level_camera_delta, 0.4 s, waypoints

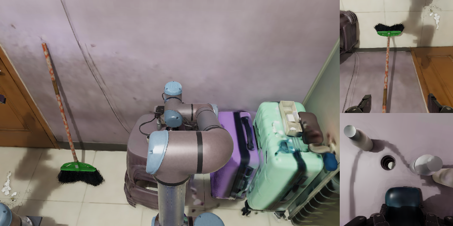R 14 1106 808, 0 100 0, 11 0 99, 50. L -691 764 705, 4 85 52, -100 0 7, 88. Camera 1717, 0 77 64, 100 0 0

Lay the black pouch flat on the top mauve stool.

R500500500500500500517
